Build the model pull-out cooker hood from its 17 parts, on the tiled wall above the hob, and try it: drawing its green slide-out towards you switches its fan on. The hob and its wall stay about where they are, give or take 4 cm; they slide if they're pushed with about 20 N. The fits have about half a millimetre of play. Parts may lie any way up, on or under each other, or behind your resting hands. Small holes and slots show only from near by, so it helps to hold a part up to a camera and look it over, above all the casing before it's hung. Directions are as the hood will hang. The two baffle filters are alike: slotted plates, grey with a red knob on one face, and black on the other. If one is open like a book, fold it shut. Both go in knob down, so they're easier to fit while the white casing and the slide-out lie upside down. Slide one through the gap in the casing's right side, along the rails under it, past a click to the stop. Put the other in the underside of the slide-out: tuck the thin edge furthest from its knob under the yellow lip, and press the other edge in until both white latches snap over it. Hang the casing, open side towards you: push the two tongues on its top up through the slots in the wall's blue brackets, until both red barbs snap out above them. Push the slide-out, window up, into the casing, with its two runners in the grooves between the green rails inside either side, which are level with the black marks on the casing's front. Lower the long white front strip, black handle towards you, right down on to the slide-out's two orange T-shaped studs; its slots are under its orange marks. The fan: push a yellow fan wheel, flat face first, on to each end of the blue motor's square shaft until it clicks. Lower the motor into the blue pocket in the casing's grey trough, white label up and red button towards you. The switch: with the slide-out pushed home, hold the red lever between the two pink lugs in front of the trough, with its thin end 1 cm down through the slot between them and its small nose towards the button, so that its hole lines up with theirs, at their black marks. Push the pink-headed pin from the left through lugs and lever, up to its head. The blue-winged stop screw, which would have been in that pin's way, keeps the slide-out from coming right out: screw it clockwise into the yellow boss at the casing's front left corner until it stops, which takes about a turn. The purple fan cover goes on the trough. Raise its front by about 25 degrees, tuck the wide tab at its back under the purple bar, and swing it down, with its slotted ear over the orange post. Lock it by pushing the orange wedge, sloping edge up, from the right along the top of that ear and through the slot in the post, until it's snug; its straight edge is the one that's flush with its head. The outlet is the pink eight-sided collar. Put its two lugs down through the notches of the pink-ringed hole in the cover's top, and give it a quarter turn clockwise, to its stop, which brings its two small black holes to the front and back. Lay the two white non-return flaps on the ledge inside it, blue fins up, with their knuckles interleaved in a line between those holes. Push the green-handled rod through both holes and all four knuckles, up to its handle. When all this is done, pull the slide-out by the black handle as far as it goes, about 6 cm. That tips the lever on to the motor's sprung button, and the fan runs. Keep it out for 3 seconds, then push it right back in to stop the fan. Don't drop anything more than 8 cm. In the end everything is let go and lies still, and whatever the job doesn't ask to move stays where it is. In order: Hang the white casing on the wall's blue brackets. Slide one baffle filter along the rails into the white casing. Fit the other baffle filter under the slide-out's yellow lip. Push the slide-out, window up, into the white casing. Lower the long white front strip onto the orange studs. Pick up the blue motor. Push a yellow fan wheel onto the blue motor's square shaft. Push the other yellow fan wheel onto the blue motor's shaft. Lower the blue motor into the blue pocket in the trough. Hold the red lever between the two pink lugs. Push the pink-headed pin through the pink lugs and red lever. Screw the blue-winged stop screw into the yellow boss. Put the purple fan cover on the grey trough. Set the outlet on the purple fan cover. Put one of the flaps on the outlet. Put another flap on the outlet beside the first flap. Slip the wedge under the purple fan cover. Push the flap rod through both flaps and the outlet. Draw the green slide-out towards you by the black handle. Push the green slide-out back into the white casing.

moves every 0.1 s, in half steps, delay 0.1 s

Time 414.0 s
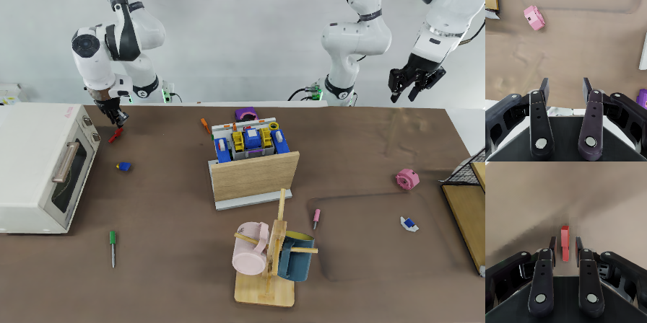C554 R390708440490599510584514447026e385588539 L614645411500600500401500487048e614583531

L500502492
L500502492
R498502504 L500502494
R498502504 L500500494
L500498496
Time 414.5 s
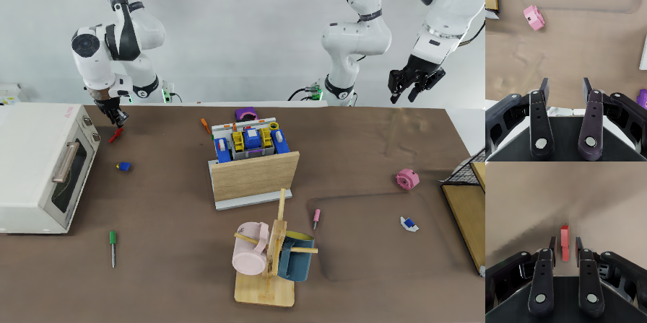C554 R390708440490599510584514447026e385588539 L614646411500600500401500487048e614583530

L500496496
L500494498
L500496500
hold
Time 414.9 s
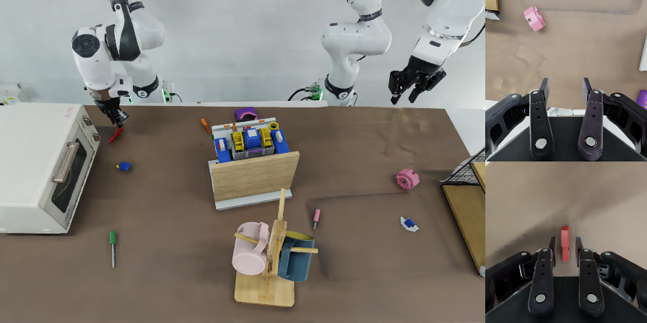C554 R390708440490599510584514447026e385588539 L614646410500600500401500487048e614583530

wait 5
R498514500
R496530502
R496540502
R496546500
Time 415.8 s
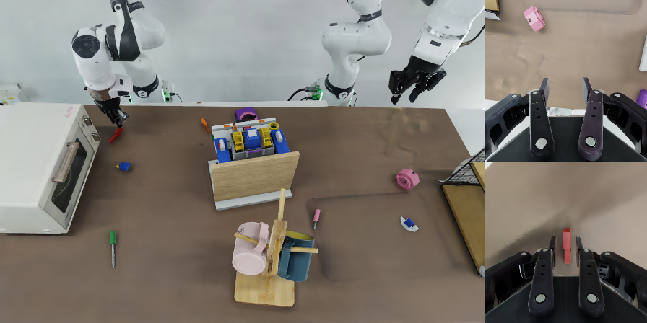C554 R390710441490599511584514447026e385588539 L614646410500600501401500487048e614583530

R496546496
R496546494
R496542492
R496540492
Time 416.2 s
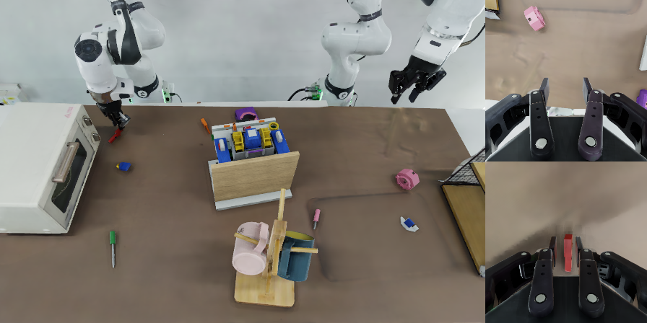C554 R389714442490599510584514447026e386588538 L614646410500600501401501487048e614583530

R496532490
R496524490
R496518490
R496514490
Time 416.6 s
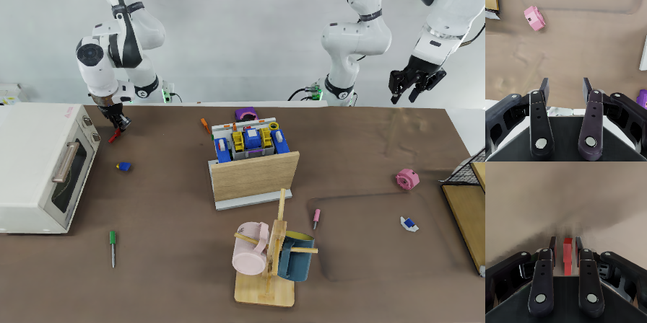C554 R389717442490599511584514447026e386586535 L614646410500600501401501487048e614583530

R496512488
R498512488
R498512490
R498510494
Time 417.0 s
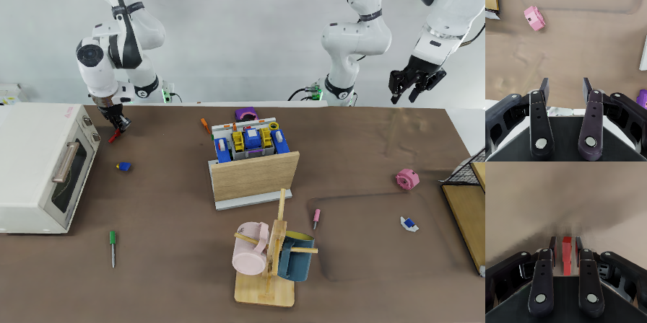C554 R389717442490599510584514447026e386586534 L614646410500600501401501487048e614583530

R498504496
R498500496
R498494494
R498494496
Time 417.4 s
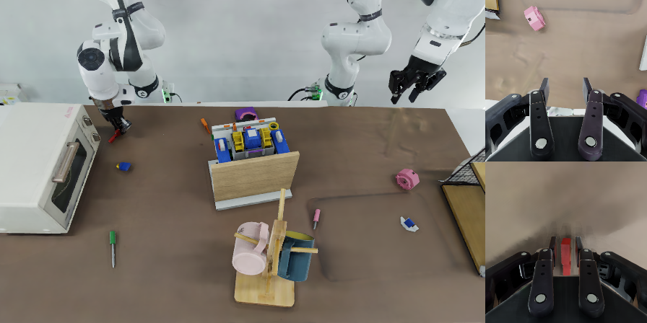C554 R389719441490599511583514447026e387585531 L614646410500600501401501487048e614583530

R500494498
hold
hold
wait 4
R500498504500500500474
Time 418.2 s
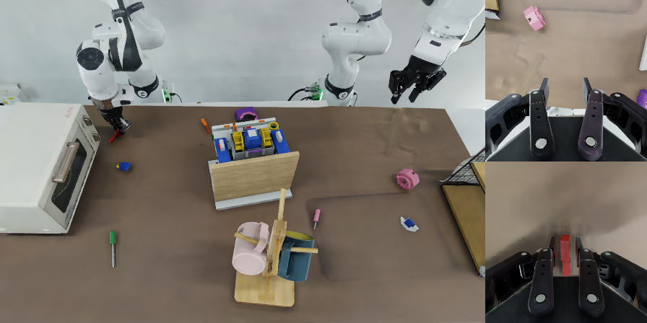C554 R389718441490599510583514446026e387585531 L614646410500600501401500487048e614583530

R500498504500500500474
R500498502500500500476
R500498502500500500489
R502498502500500500489
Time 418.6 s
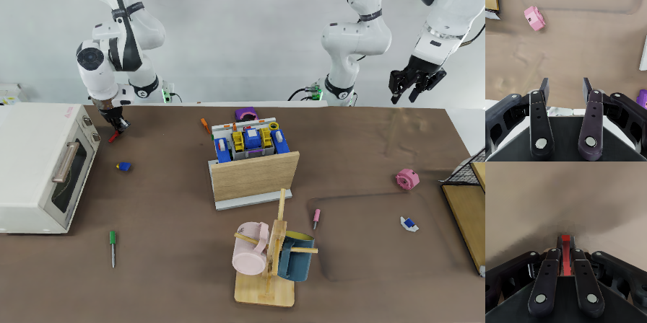C554 R389718441490599511583514446010e387585531 L614646410500600501401500487048e614583530

R502498502498500500489
hold
hold
hold
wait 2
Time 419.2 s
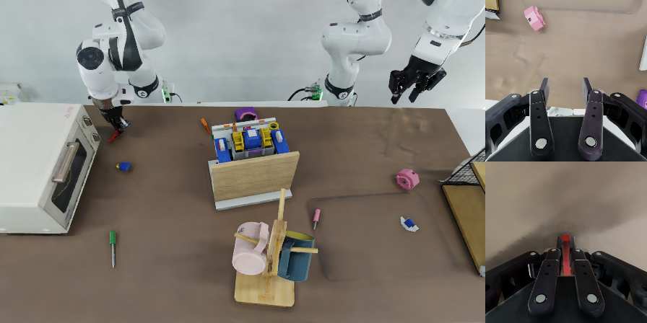C554 R389718441490599510583514447010e387585532 L614646410500600501401500487048e614583530

hold
hold
hold
hold
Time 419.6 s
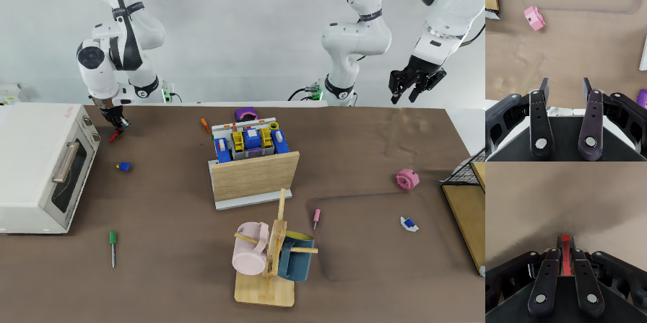C554 R389718441490599510583514446010e387585533 L614646410500600501401500487048e614583530

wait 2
R500490498
R500480498
R500466500
R500452500
R502430498498504502490
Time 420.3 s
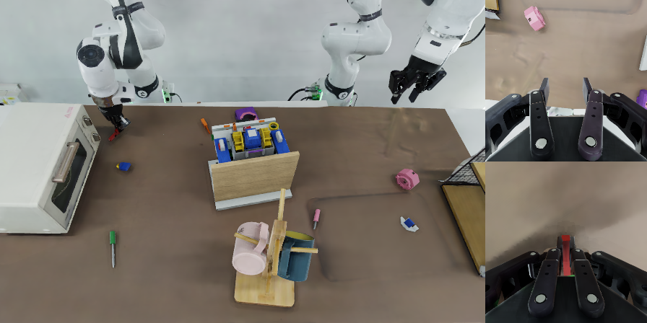C554 R389716442489599510583515447010e387586535 L614646410500600501401500487048e614583530

R508414496496508504490
R528406491488524514490
R550406487482538522490
R578408486469550527490
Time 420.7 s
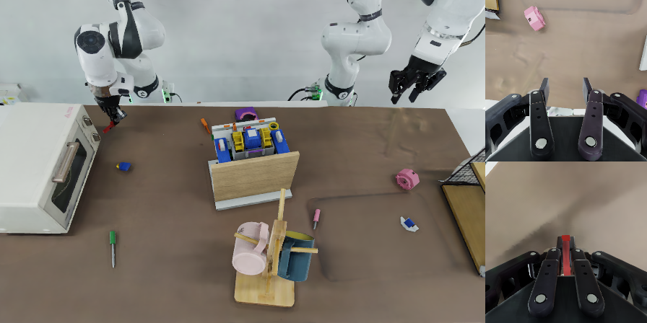C554 R388705441483598507578518440010e387590544 L614646410500600501401500487048e614583530

R596412486463558529490
R610418485455560527490
R618420485449560523490e520510520
R624424485444556517490e518508516
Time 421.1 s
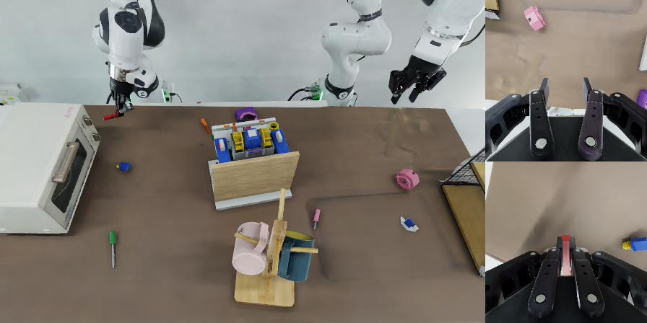C554 R398692438463593493552514416010e391594553 L614646410500600501401500487048e614583530

R628428487442554511490
R632432487438550503490
R632434487436546497490
R630436487432542490490
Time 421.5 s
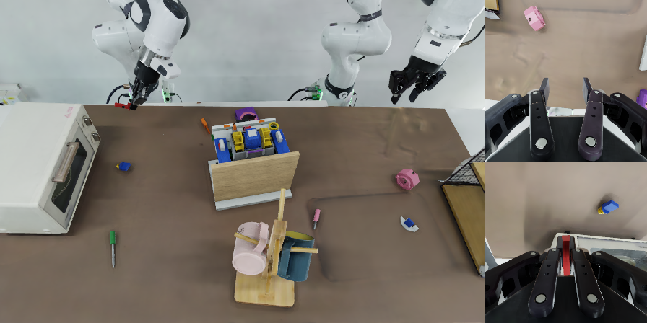C554 R416679434448580471522480405010e397597557 L614646410500600501401500487048e614583530

R628438487430540484490
R626440485429536476490
R626440481427530470490
R629442479427524462490
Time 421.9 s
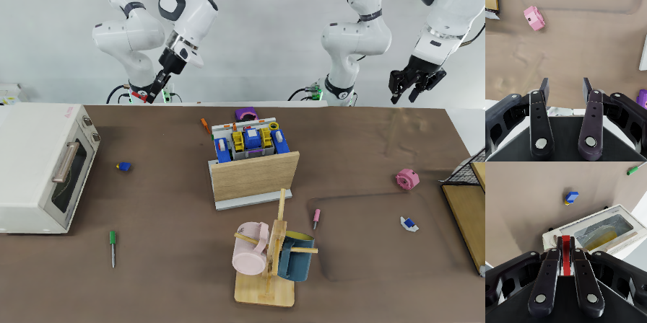C554 R430670432443568454504446416010e403600561 L614646410500600501401500487048e614583530

R631444479427520458490e551548541
R631444479427514450490e547554545
R633444479429510446490
R633444477431504440490
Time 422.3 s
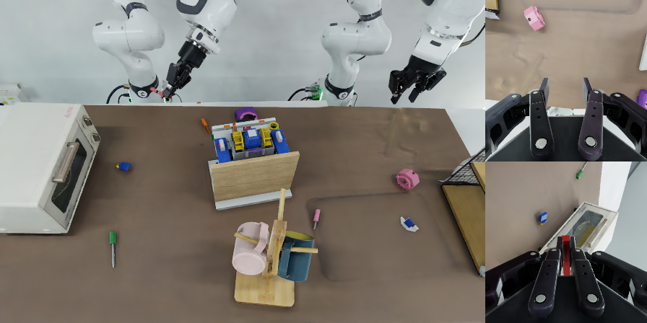C554 R445662428447555435482418445010e410607567 L614646410500600501401500487048e614583530

R633444479433500436490
R633444479438496431490
R632444481442492427490
R632444481446488423490
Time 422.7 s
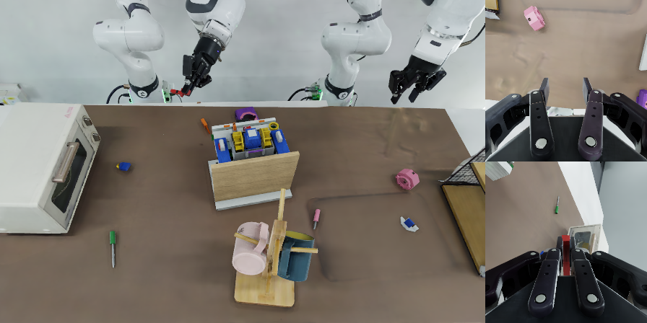C554 R463655424462540417452415481010e418618574 L614646410500600501401500487048e614583530

R632442481450484421490
R630446481454480417490
R628446481460476413490
R624452483466474411490
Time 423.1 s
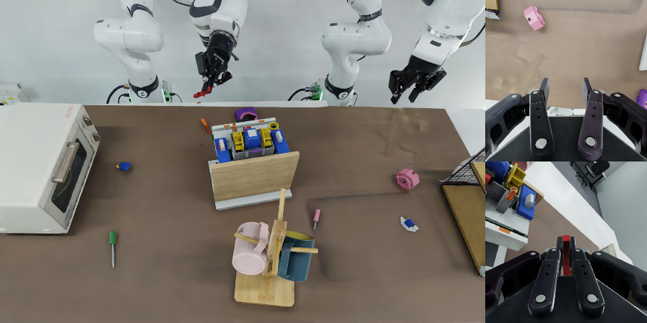C554 R478650420478531407426433495010e425627577 L614646410500600501401500487048e614583530

R622452483470470409490
R618460483478468409490
R614466483482468412490
R596484482488470424490
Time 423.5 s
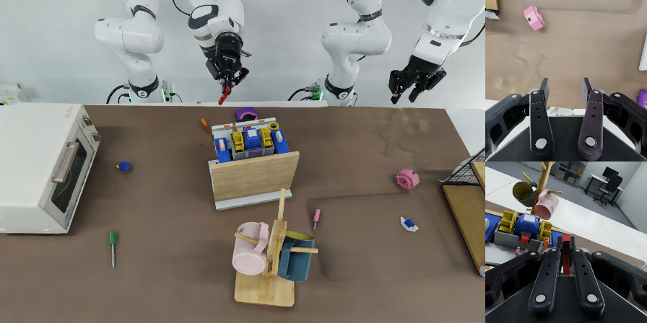C554 R492647416501521402406468492010e434634576 L614646410500600501401500487048e614583530

R582498482494474434490
R562514483495480454490
R550522487497486468490
R542506499499488478490
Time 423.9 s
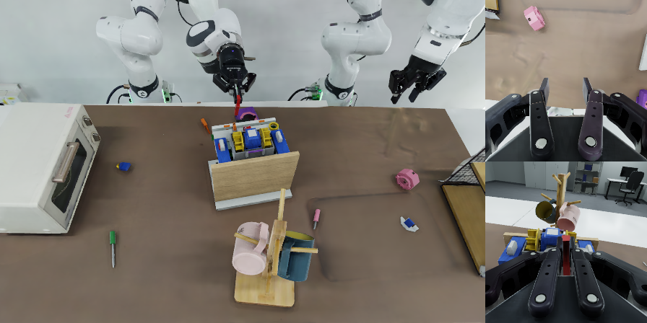C554 R499653409515516402402493484010e444637571 L614646410500600501401500487048e614583530

R542486509496490482490
R542470517496490484490
R542464521496490484490
R543464523496490484490
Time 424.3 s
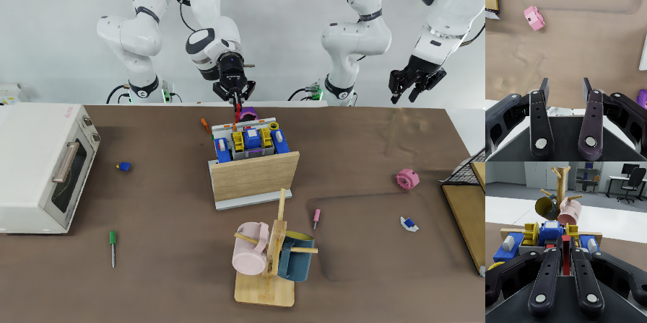C554 R499655408515517403402494484010e447638570 L614646410500600501401500487048e614583530

R543464523496490484490
R538470521496492488490
R526480515498494492490
R512486508
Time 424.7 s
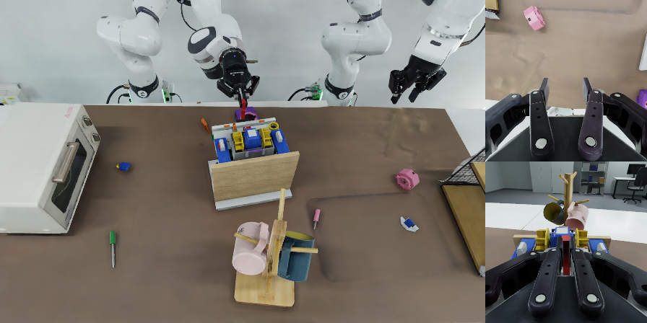C554 R504652410519514403402499480010e447638570 L614646410500600501401500487048e614583530

R502492502
R496496500
R496498498
R496500498
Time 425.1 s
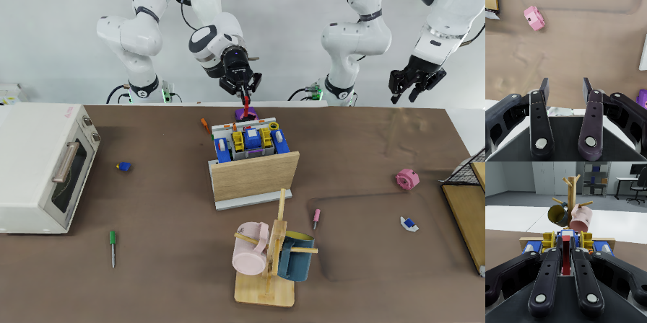C554 R505651411521514403402501479010e446637570 L614646410500600501401500487048e614583530

R496502498
R496502500
R496502500
R496502500
R496502500
R496502500
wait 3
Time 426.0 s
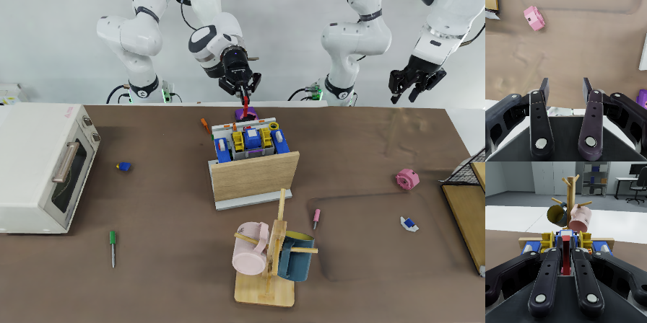C554 R504651411520514403402501480010e446637570 L614646410500600501401500487048e614583530

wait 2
R504502488
R507504474
R509506460498500502490
R513510448
R515510454
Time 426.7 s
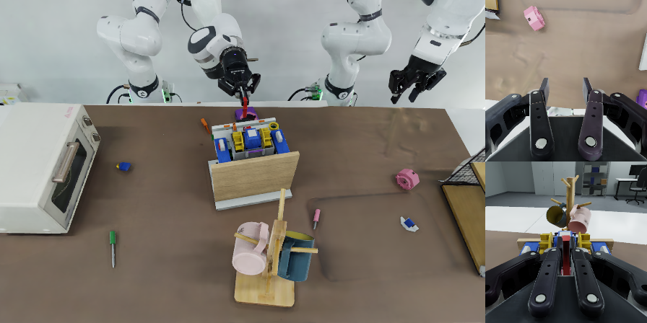C554 R504651409520513403402500480010e447638569 L614646410500600501401500487048e614583530

R519506466
R518504478
R518502488
R516504492
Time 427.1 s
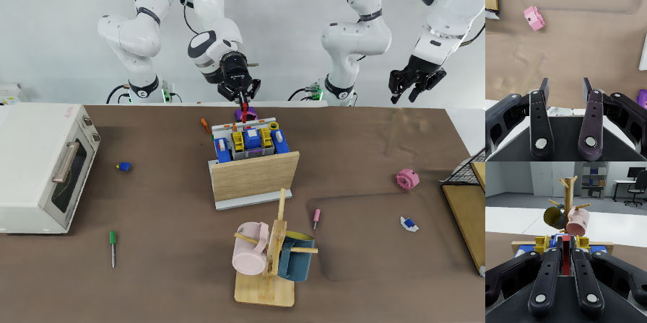C554 R504652405519512403402499480010e451638566 L614646410500600501401500487048e614583530

R516504492
R512504492
R508504490
R504502492
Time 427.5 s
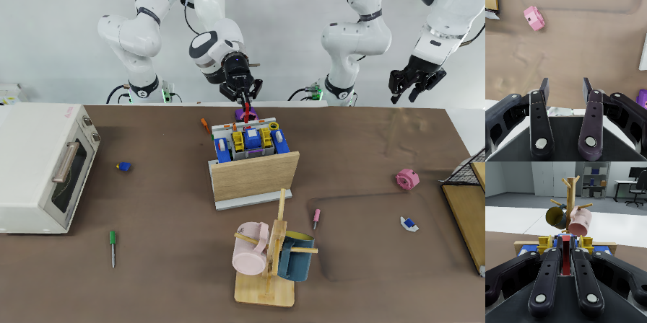C554 R505652405520512403402499480010e452638566 L614646410500600501401500487048e614583530

R502502496
hold
hold
R500504502
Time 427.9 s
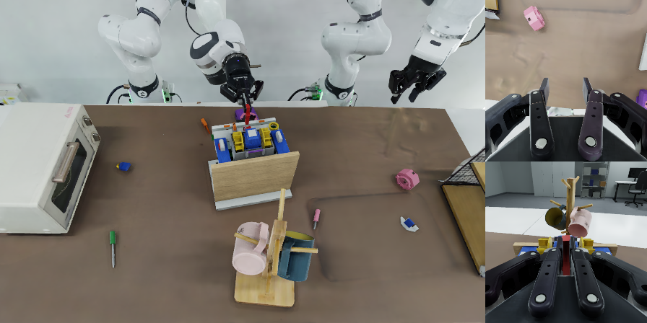C554 R506652404520512403402499480010e453638564 L614646410500600501401500487048e614583530

R500504502
R500504502
hold
hold
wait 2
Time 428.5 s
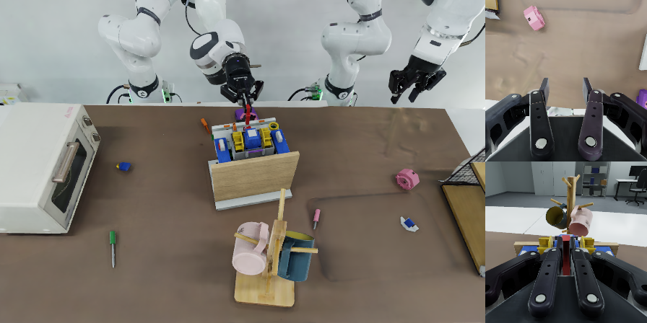C554 R506652404520513403402500480010e453637564 L614646410500600501401500487048e614583530

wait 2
R498502502
R498506502
R498508502
R498510502
R496510502
R494510502
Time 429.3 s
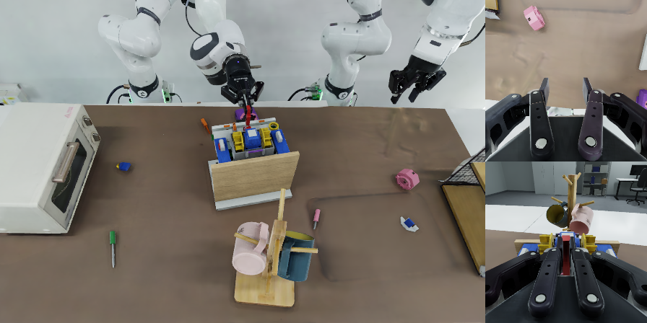C554 R506653404520514403402499479010e453637564 L614646410500600501401500487048e614583530

R494508500
R492510500
R492512500
R492514500
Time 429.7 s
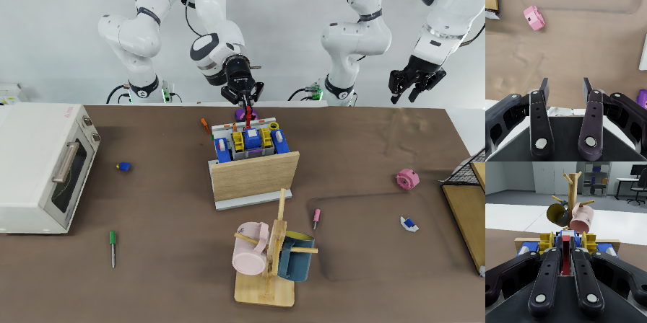C554 R506654404521514403402499479010e453637564 L614646410500600501401500487048e614583530

R494512500
R496506500
hold
R496498498496500496490
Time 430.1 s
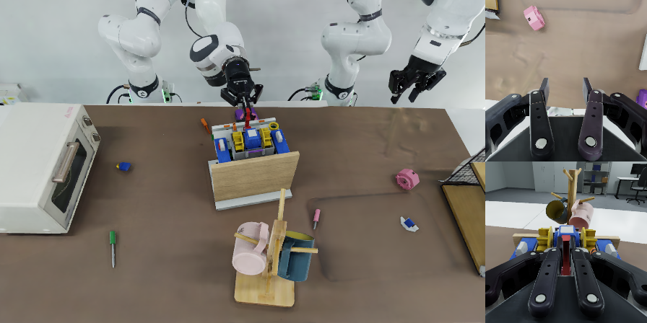C554 R506656404520515403402498479010e453638564 L614646410500600501401500487048e614583530

R496498498496500496490
R498496498
R498496498
R498494496
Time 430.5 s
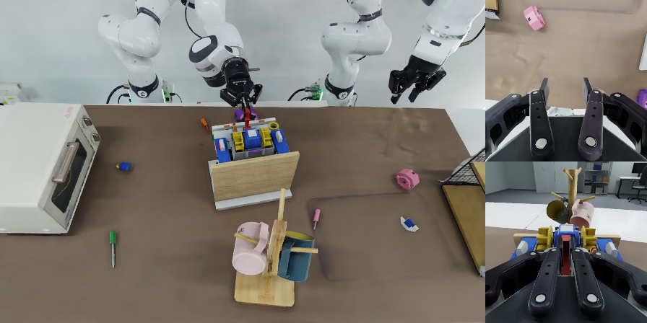C554 R506657405521514403402500479010e453638564 L614646410500600501401500487048e614583530

R498494496
R498494498
R500496498
hold
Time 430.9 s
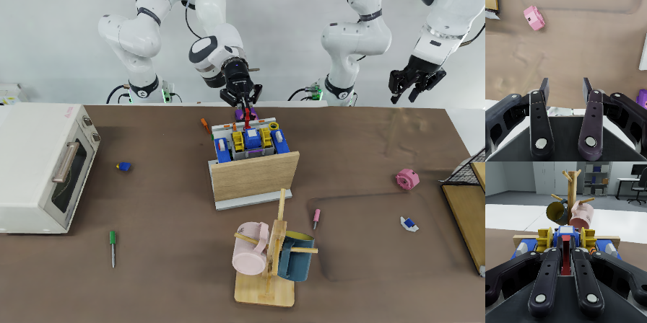C554 R506656404521513403402500479010e454639564 L614646410500600501401500487048e614583530

hold
hold
hold
hold
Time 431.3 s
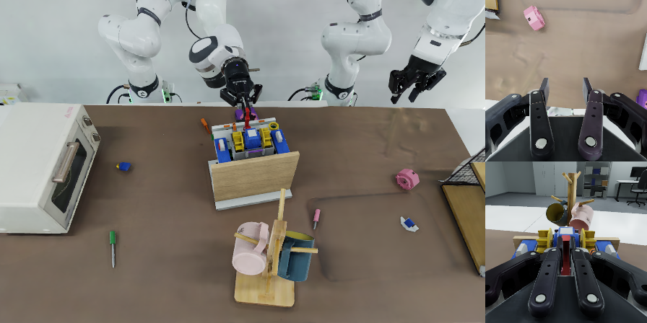C554 R506656404521512403402500479010e454640565 L614646410500600501401500487048e614583530

R500506498
R500512498
R500518498
R500520498
R500520498
R500520500
R500520500
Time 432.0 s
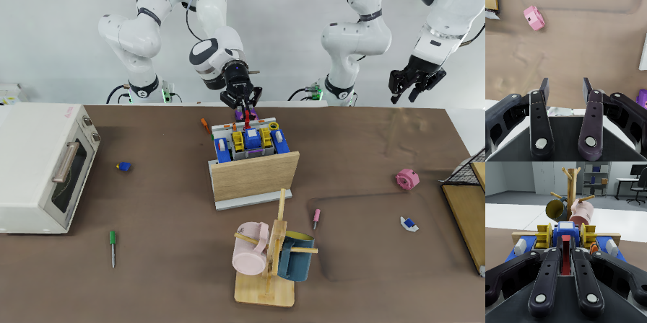C554 R506659404521513403402500479010e454641564 L614646410500600501401500487048e614583530

R500518500
R500518500
R500518500
R500516500
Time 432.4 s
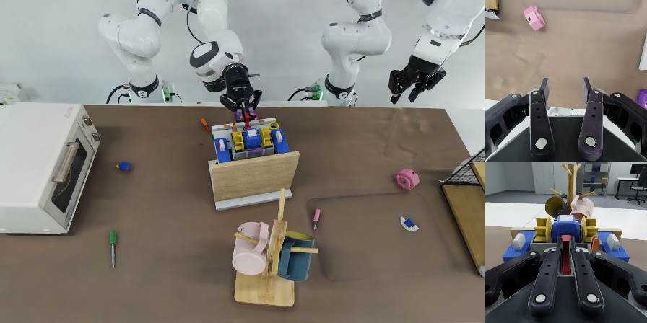C554 R506662404520513403402500479010e455643564 L614646410500600501401500487048e614583530

R500514502
R500512502
R500510502
R500506502
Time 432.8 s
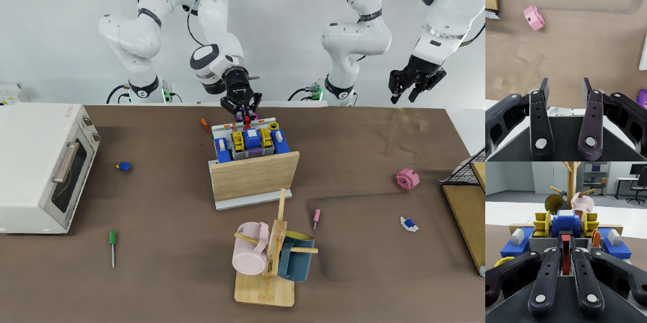C554 R506664404520513403402500479010e456645564 L614646410500600501401500487048e614583530

hold
hold
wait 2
R500504502
R500506502
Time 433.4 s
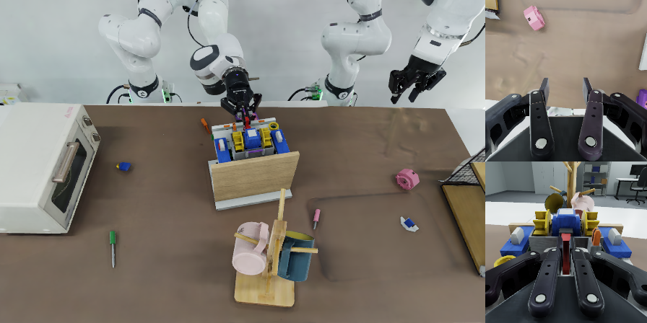C554 R506664404520513403402500479010e456645564 L614646410500600501401500487048e614583530

R500510502
R500512502
R500512502
R500512502
